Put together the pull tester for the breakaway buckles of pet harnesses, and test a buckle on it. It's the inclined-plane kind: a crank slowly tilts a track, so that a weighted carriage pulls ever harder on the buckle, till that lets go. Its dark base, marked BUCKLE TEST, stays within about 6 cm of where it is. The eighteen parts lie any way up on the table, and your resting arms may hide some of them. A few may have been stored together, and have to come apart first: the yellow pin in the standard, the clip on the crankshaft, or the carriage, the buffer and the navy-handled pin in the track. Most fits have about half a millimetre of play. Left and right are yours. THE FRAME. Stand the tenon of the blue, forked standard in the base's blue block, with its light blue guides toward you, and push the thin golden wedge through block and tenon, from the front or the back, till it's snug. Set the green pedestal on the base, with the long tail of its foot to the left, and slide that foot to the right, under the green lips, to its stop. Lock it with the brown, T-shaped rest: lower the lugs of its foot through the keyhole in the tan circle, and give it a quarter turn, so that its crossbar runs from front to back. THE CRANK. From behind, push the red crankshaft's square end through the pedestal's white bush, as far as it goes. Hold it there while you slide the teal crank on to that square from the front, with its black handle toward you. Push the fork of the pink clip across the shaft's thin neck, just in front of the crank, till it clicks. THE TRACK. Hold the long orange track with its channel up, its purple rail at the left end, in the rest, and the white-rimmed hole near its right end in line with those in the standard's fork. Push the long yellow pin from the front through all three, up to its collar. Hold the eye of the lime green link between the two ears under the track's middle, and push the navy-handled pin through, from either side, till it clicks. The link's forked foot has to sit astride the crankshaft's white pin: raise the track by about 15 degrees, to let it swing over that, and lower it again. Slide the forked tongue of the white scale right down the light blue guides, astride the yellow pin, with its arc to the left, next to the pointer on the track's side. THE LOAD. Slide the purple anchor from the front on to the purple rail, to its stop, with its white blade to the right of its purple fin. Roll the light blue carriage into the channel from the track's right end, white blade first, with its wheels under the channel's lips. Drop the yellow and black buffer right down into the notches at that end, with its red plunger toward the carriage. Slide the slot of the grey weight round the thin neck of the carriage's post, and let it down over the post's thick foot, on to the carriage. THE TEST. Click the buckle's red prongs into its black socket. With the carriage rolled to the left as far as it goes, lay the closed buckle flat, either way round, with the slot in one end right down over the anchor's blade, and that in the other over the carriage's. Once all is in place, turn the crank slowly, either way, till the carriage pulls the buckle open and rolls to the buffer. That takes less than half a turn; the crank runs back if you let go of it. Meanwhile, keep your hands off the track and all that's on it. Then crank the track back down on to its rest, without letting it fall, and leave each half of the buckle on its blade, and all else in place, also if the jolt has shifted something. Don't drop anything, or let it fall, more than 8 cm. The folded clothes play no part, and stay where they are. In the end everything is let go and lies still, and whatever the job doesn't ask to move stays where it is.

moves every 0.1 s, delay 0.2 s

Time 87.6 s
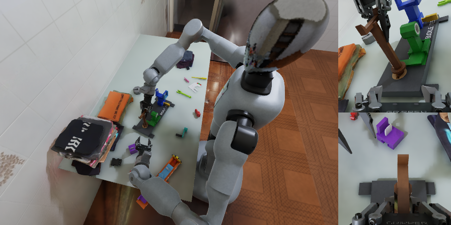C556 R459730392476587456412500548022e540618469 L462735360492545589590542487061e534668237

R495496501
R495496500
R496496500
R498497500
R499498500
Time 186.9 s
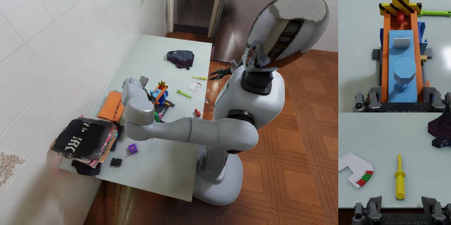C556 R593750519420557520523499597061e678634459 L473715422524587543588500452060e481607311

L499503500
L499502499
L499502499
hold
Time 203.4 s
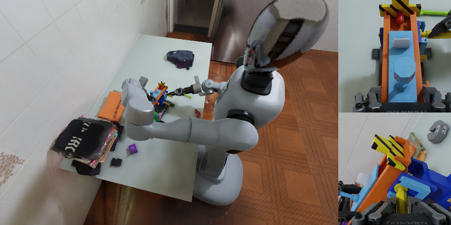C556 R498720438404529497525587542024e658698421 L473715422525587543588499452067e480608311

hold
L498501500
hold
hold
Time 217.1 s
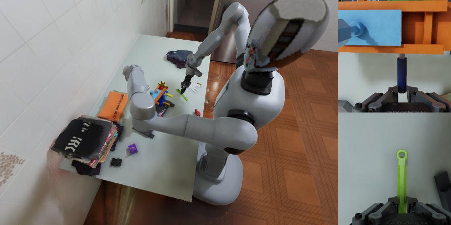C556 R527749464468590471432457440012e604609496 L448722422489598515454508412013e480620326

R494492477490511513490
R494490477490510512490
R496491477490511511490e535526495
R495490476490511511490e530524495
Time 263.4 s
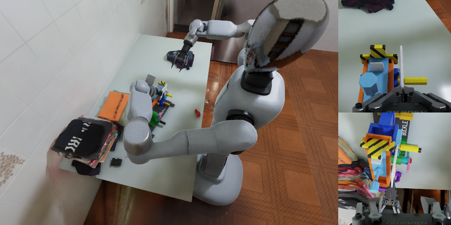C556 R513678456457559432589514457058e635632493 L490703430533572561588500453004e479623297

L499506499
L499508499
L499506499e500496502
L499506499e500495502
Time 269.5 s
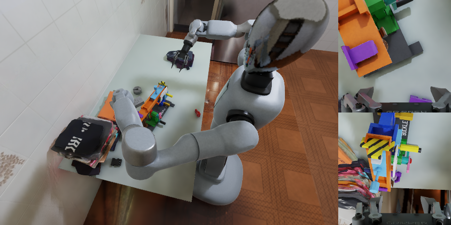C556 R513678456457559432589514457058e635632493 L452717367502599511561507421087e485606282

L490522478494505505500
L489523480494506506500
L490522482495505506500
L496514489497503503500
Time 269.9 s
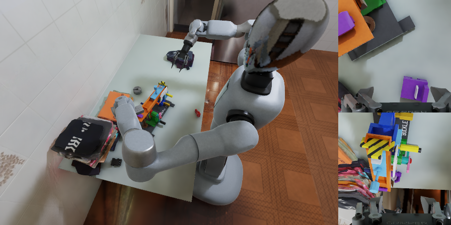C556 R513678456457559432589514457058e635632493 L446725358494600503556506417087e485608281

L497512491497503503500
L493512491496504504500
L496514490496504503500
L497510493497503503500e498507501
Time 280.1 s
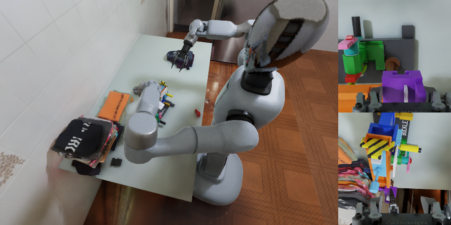C556 R513678456457559432589514457058e635632493 L464714384476596512452499412058e484602292

L494501504
L494501504
L494501504
L494501504
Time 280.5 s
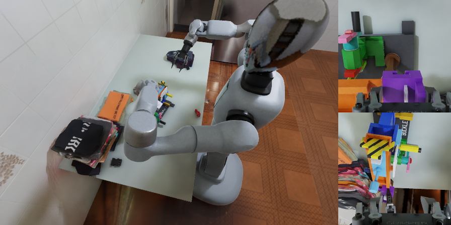C556 R513678456457559432589514457058e635632493 L461714386476596512452499412058e484602293

L500500500
L500500500
hold
hold
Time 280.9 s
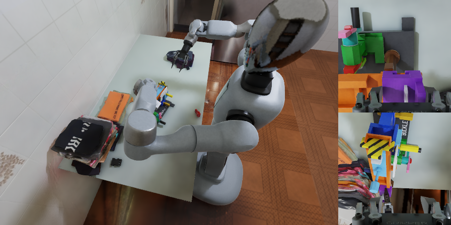C556 R513678456457559432589514457058e635632493 L459714387477596512452499412058e483602294

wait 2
L499500501
L497500502
L496500502
L496500502
L496500502
L496500503
L497500502
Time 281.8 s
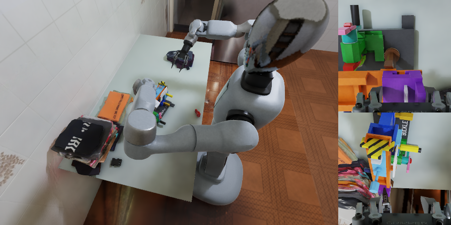C556 R513678456457559432589514457058e635632493 L458714387477597512452499412058e483603294

L497499502
L497499501
L497499502
L498499502
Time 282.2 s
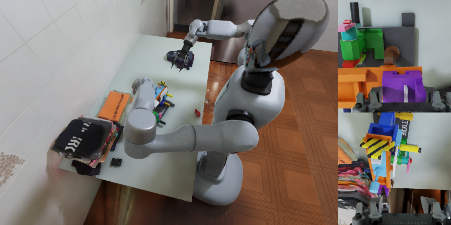C556 R513678456457559432589514457058e635632493 L457714388477597512452499412058e483603295

L497499502
L498500501
hold
hold
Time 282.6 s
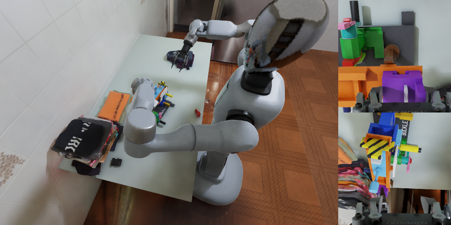C556 R513678456457559432589514457058e635632493 L456714388477597512452499412058e483603296

hold
L499500501500500500520
L499500500500500500520
L499500500500500500518
L501500500500500500506
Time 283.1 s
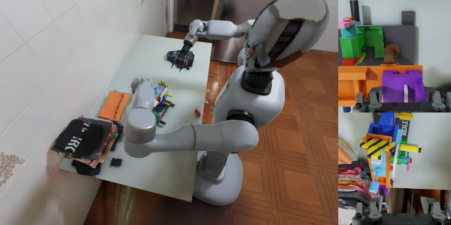C556 R513678456457559432589514457058e635632493 L456714388477597512452499412065e483603296

hold
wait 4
L503486498
L506473496
L506467499501503501500
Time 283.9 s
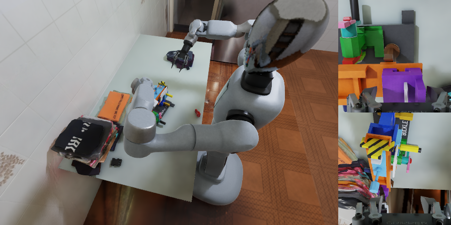C556 R513678456457559432589514457058e635632493 L456714388477597512452499412077e483602295

L507470499502506501500
L507475502504511501485
L507477507505516502485
L510480512506518501489
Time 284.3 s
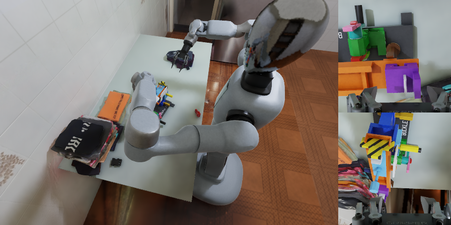C556 R513678456457559432589514457058e635632493 L459702388477596515447501415075e486598290

L511480516506517501500
L511481520506517502500
L513481524506517502500
L515485525506517501500
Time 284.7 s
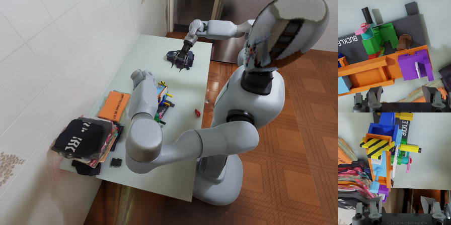C556 R513678456457559432589514457058e635632493 L462693393479594529427505431062e488598283

L515488526506516501500e501494505
L514490527505515501500e501490510
L512491528504515502500
L512494529505515501500
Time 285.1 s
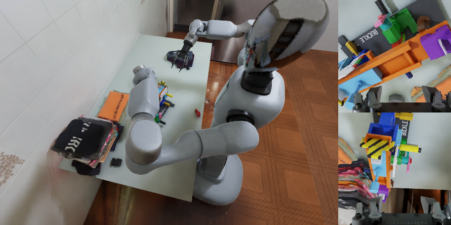C556 R513678456457559432589514457058e635632493 L469687404486590541413509452062e487598283

L513496530505515501500e497497515
L513499529505515501500e498494518
L512500529505515501500
L511502528505514501500
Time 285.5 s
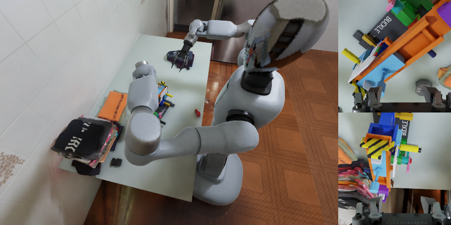C556 R513678456457559432589514457058e635632493 L475684416495586550404509474062e486598289

L513504530505515501500e498496523
L513505530506516501500e500492526
L508507526505515502500
L502506514503508501500
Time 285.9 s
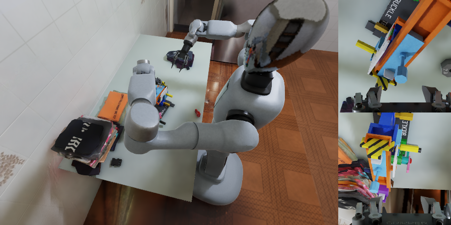C556 R513678456457559432589514457058e635632493 L482685429506582557400509498062e485597297

L503507512503508501500
L505507514504511501500e501495518
L505508514503510501500e502494520
L500507509502509502500
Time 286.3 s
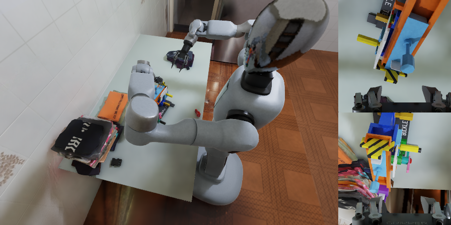C556 R513678456457559432589514457058e635632493 L485687436514578561401506515062e484598304

L500506508503509501500
L500507506502507501500
L500506505502506501500
L500503504502504501500
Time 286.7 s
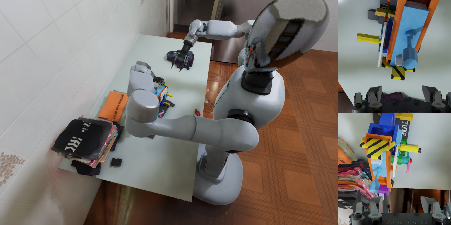C556 R513678456457559432589514457058e635632493 L487690440522576561405504529062e484598310

L499506503502507500500
L500506503503511501500
L497507503503510501500
L497504502502505501500
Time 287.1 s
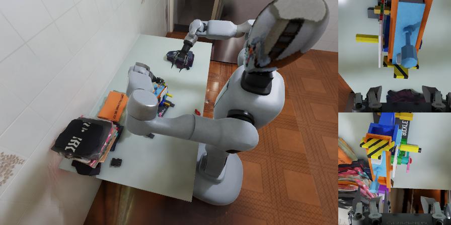C556 R513678456457559432589514457058e635632493 L488691442528574562408501540062e483600312

L497503501
L498501500
hold
hold
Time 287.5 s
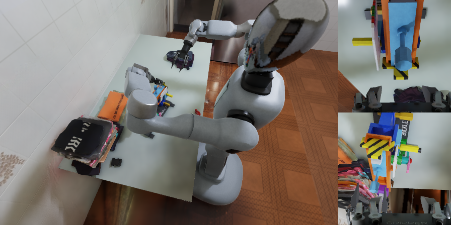C556 R513678456457559432589514457058e635632493 L488692442531572561411499546062e482602314

hold
L495506493500500499483
L493509487501500499483
L491509487501499499488
L495507490
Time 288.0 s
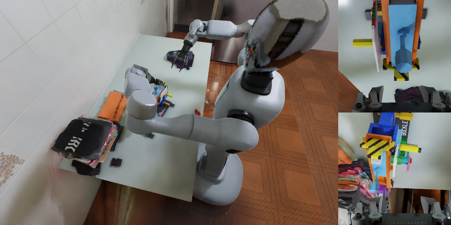C556 R513678456457559432589514457058e635632493 L487693441532572562411499547053e482602313

L497506492
L497506491
L497505493
L498504493
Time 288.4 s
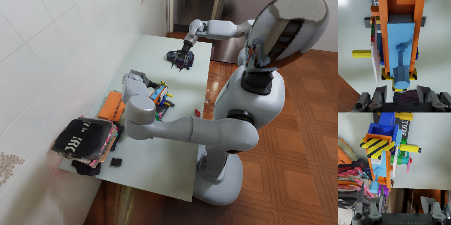C556 R513678456457559432589514457058e635632493 L484696437532571562411499546046e481604310

L498503494501500499500
L498503495
L498505494
L499503496500500500460
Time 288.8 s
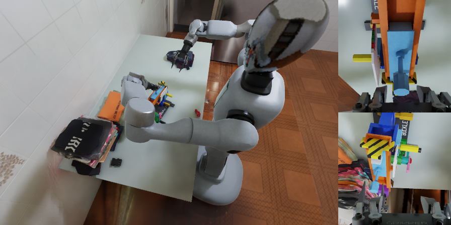C556 R513678456457559432589514457058e635632493 L483697435532571563411499546046e481605308

L500501498500500500460
L501500500500500499465
L500500500500500499479
L500500500500500500479
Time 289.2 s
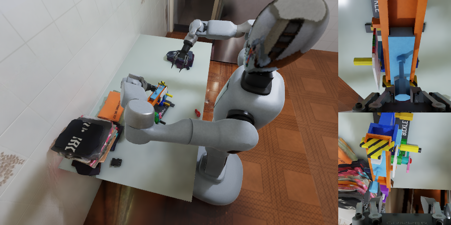C556 R513678456457559432589514457058e635632493 L482698433532571563411500546022e481605307

L500500500500500500479
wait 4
L498500495
L495500490
L493500488
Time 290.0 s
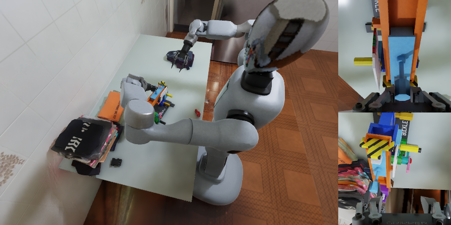C556 R513678456457559432589514457058e635632493 L482698433533570563411500546022e481605307

L493500488
L494500488
L493500488
L495500491
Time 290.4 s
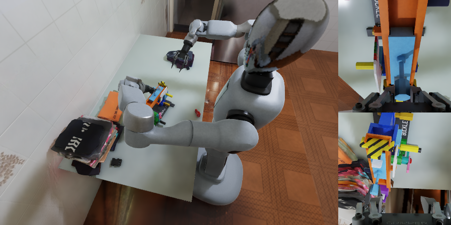C556 R513678456457559432589514457058e635632493 L480698429533570563411500546022e481605304

L497500493
L498500496
hold
L500500499500500500526
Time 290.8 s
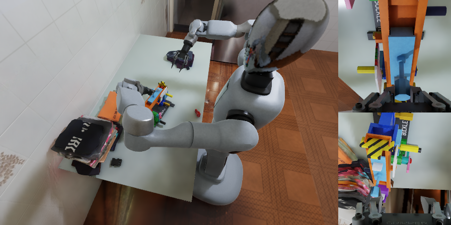C556 R513678456457559432589514457058e635632493 L478698426533570563411500546022e481605301

L500500499500500500526
L500500500500500500522
L500499500500500500506
hold
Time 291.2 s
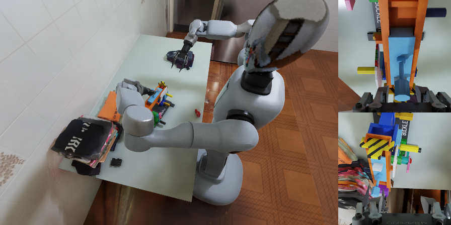C556 R513678456457559432589514457058e635632493 L478698425533570563411500546043e481605301

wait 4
L506502511
L512503521
L516504527
L514503527
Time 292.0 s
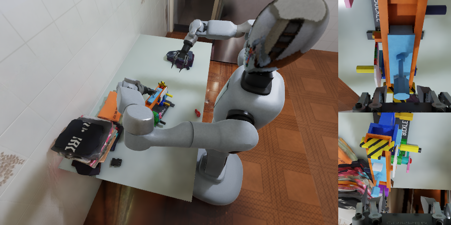C556 R513678456457559432589514457058e635632493 L480699428533570563411500546046e481605303

L513504527
L514504527
L513504525
L511504522e499511515
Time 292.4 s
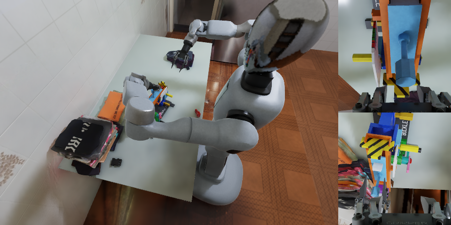C556 R513678456457559432589514457058e635632493 L486700439533570563411500546046e481607312

L507503517e498512510
L505504514
L504505512500500501500
L503505509
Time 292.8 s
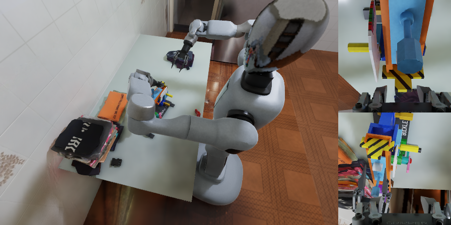C556 R513678456457559432589514457058e635632493 L490702447533570563411500546046e480610318

L502504508
L501503507
L503504507e498511502
L502502506e498511500
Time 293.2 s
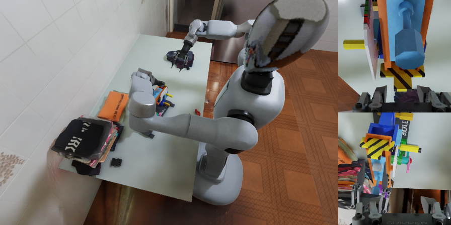C556 R513678456457559432589514457058e635632493 L492704450533571563411500546046e480612321

L501502505
L499503504
L500503503500500500460
L500501502500500500460
